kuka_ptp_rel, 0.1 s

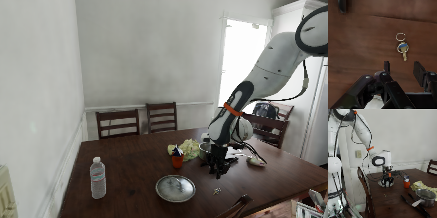R joints -1 7 -17 -151 13 159 -95, 406 -154 94, 3 0 -100, -91 42 -2, 38. Camera 189 564 582, 59 -77 -23, -79 -61 3

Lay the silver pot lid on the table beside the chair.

PTP_REL {A1 0.57, A2 0.02, A3 0.65, A4 0.92, A5 -0.34, A6 -0.77, A7 5.54}
GRIP(37.7)
